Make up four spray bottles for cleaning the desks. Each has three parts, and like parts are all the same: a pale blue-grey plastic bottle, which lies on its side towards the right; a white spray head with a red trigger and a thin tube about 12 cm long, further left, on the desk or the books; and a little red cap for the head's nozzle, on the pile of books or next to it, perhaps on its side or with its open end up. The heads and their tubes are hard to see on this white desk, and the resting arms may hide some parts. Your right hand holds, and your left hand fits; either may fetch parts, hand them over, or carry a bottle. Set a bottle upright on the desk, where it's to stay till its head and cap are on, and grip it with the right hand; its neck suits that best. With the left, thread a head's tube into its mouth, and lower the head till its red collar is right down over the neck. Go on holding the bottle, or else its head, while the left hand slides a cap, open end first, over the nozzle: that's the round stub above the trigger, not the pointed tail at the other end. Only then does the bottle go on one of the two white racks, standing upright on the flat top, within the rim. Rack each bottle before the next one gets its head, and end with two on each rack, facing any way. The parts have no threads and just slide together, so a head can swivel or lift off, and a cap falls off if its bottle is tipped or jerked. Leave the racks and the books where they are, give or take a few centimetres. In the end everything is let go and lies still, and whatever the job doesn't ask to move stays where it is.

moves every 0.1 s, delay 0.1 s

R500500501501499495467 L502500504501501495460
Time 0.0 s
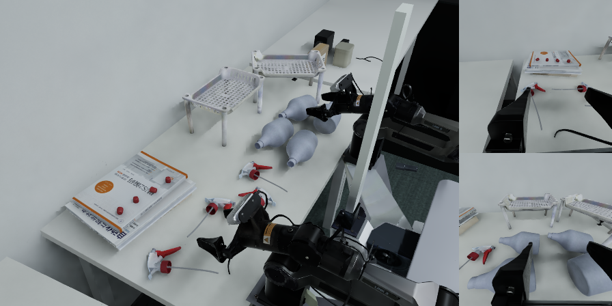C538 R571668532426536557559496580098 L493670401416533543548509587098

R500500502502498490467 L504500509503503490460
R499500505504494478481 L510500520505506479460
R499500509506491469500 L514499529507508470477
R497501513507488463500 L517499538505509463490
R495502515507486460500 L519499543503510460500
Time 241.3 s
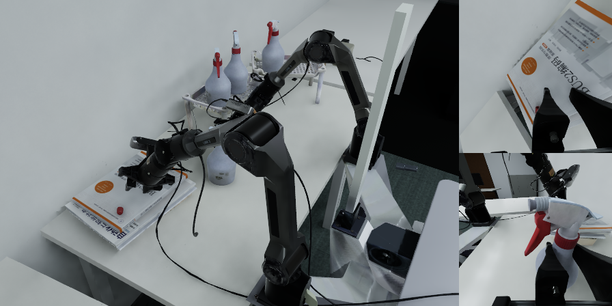C538 R496677483447529421417499556035 L439681442447581525584546529038

R501503500 L485488461498505471500
R500503500 L489487464504511473500
R500503500 L492486468509514476500
R501503500 L495487481509511485500
R501503500 L497488493508508494500
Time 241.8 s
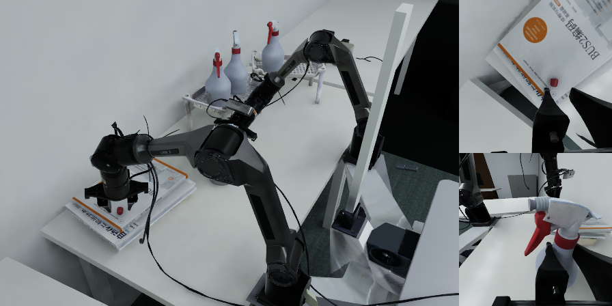C538 R496677483447529421417499556035 L434680422490596526598505520038

R500503500 L497488502505504500500
R500503500 L496488506504502502500
R501503500 L495488506504500503500
R500503500 L495489506504500503500
R500503500 L494489506503500504500
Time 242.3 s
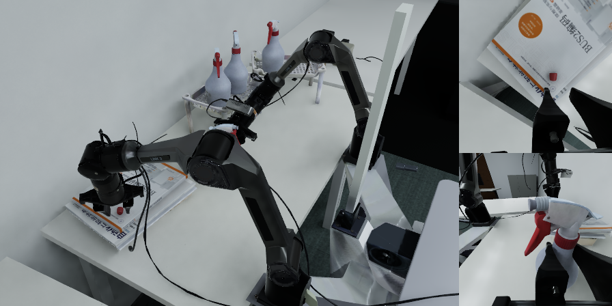C538 R496677483447529421417499556035 L435679422494596529599501517038

R500503500 L494490504503500504500
R501503500 L496493502502499503500
R500503500 L497494501
R500503500 L498496500
R501503500 L498497499
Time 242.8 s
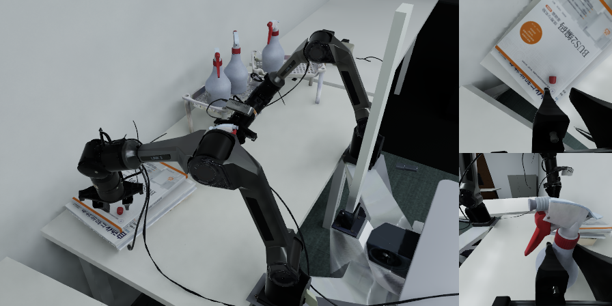C538 R496677483447529421417499556035 L434678423493595531599502517038

R501503500 L498498499
R500503500
R500503500
R501503500
R501503500
R500503500
R500503500 L500506502499500499494
R501503500 L500512503499501498494
R500502500 L500518505498501497492
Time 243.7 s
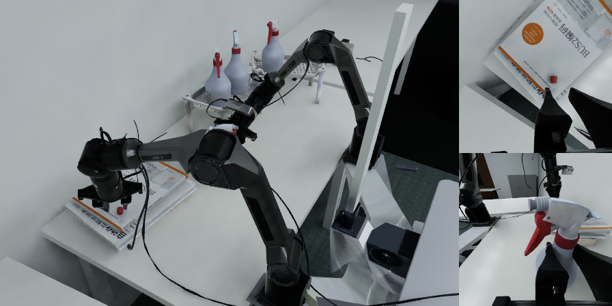C538 R496677483447529421417499556035 L433677423491595531598504517034

R500503500 L500523506498500496495
R501503500 L500523506498500496500
R500503500 L501520506498501496500
R500503500 L502516505498501496500
R501503500 L502515505498501497500
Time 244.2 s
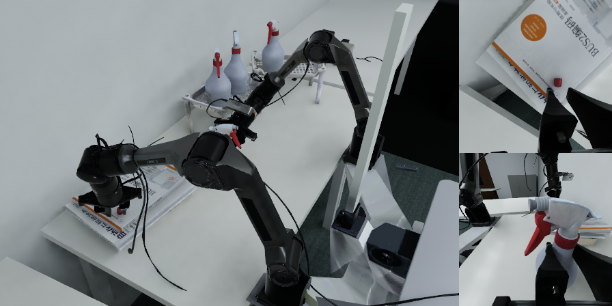C538 R496677483447529421417499556035 L433683424494595530598501518028

R501503500 L502514505498500497500
R500503500 L502515505498500497500
R500503500 L502514504498501497500
R500502500 L502512503498501498500
R501503500 L502510503
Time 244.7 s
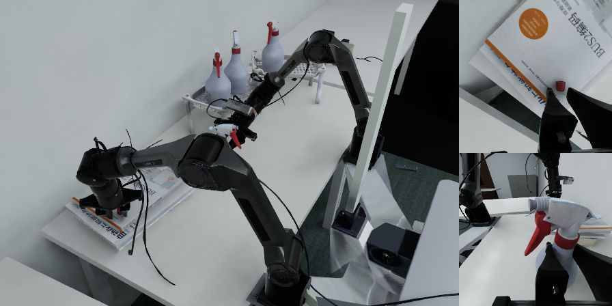C538 R496677484447529421417499556035 L433686425496595530598499518028

R501503500 L502508502
R500503500 L502508502
R500503500 L503508501498501498494
R501503500 L503508501498501498494
R501503500 L502506501498501498488
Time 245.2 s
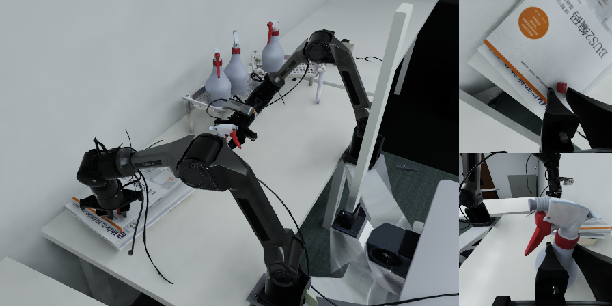C538 R496677484447529421417499556035 L433687425496596529598499518024

R500503500 L502505501499500499488
R500503500 L503505501499500498490
R501503500 L503504500500500498492
R501503500 L504504500500501498492
R500503500 L503504500500501499495
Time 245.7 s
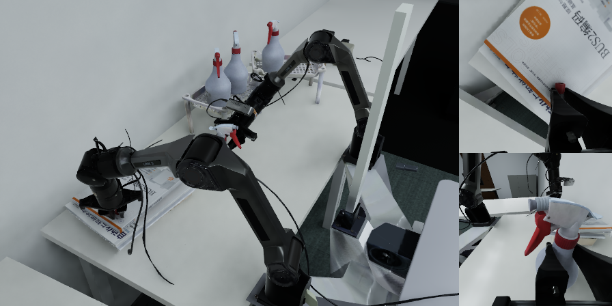C538 R496677484447529421417499556035 L432687425496596528598499518014

R501503500 L502504500500501499504
R501503500 L502503500
R501503500 L503503500
R500503500 L502503500
R500503500 L502503500
R501502500 L502503500
R501503500 L502502500
R501503500 L502502500
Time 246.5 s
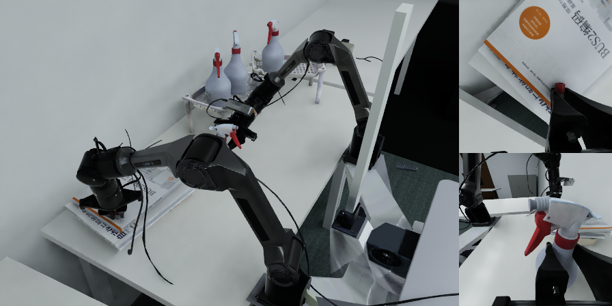C538 R496677484447529421417499556035 L432687425496596528598499518014

R501503500 L502502500
R501503500 L502496501500499500500
R501503500 L503489501501499501500
R500503500 L517480509499495499500
R501503500 L531471516498492496500
R501503500 L550467525496485492500
R501503500 L561465530494480490500
R501503500 L568466532494475489500
R501503500 L570468532495472489500
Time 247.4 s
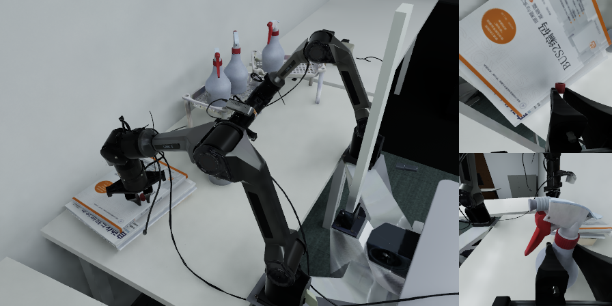C538 R496677484447529421417499556035 L451682435505597522594488532014

R501503500 L570469531497470489500
R500503500 L570469531498469490500
R501503500 L570469530499468489500
R501503500 L570468531501467488500
R501503500 L567467530502468487500
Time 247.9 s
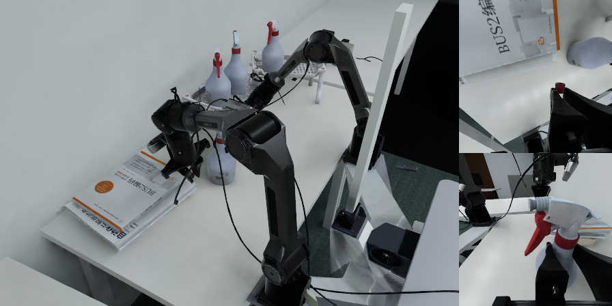C538 R496677484447529421417499556035 L485674451516597518568476570014

R500503500 L564467530503468486500
R501503500 L557467527504471487500
R501503500 L551468524504474487500
R501503500 L541469522505478490500
R501503500 L534470522505481492500
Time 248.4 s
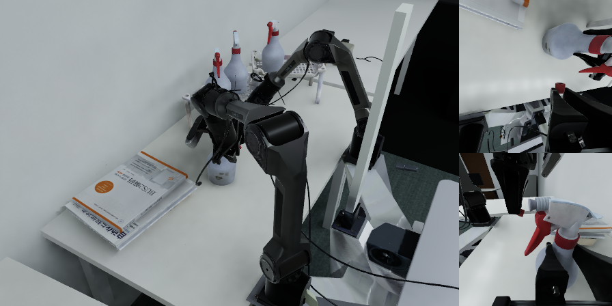C538 R496677484447529421417499556035 L508667461526594523536468588014

R501503500 L526471522507485494500
R501503500 L520471523508487497500
R501503500 L513469525511489500500
R501503500 L509468526512491502500
R501503500 L505469526513493503500
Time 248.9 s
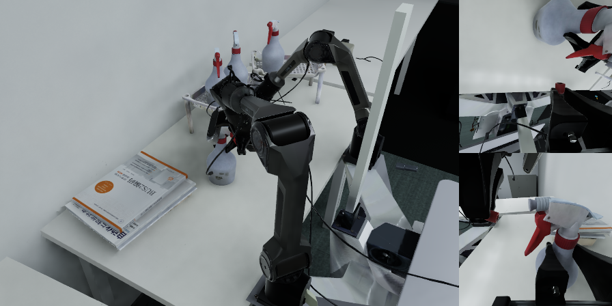C538 R496677484447529421417499556035 L519663467529591528518466592014

R501503500 L503469526514494504500
R501503500 L498472523513496504500
R501503500 L494474520511496504500
R501503500 L489478515509497502500
R501503500 L487482512507497501500
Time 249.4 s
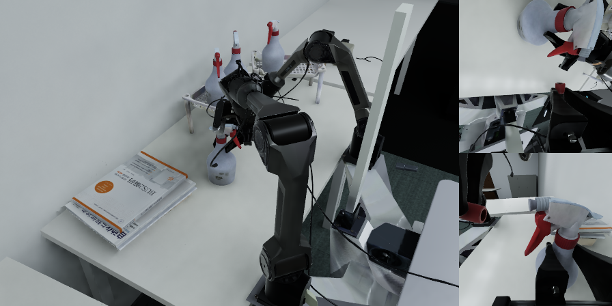C538 R496677484447529421417499556035 L521658475525589537516458589014

R501503500 L485486511505498500500
R501503500 L483486510505498500500
R501503500 L483486509505499500500
R501503500 L484486507504499499500
R501503500 L487485506504499499500
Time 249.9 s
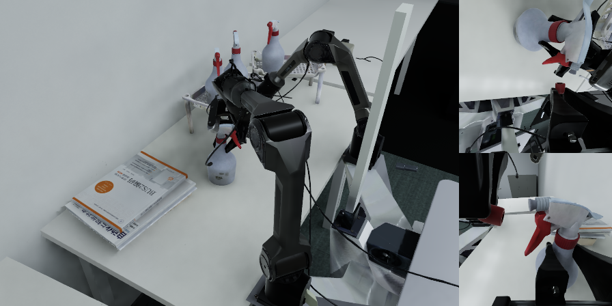C538 R496677484447529421417499556035 L517659478526588539514457589014

R501503500 L490485504504499500500
R501503500 L493484503504499501500
R501503500 L494484503505499501500
R501503500 L494483503505499501500
R501503500 L494484503505499502500
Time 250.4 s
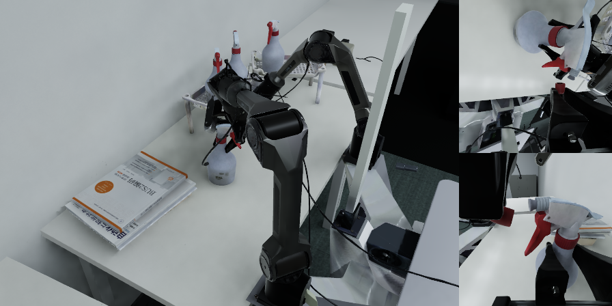C538 R496677484447529421417499556035 L516659479528588539513457589014

R501503500 L495486502504499502500
R501503500 L497489501503499501500
R501503500 L498492500
R501503500 L499496499
R501503500
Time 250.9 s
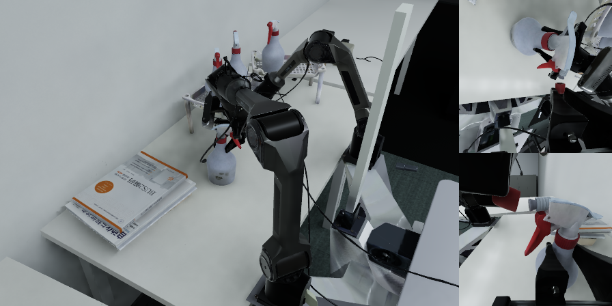C538 R496677484446529421417499556035 L514656479526587542513454588014

R501503500
R501503500
R501503500
R501503500 L499502501500498501500
R501503500 L498502502500497502500
R501503500 L497502502500497501500
R501503500 L496503502500497501500
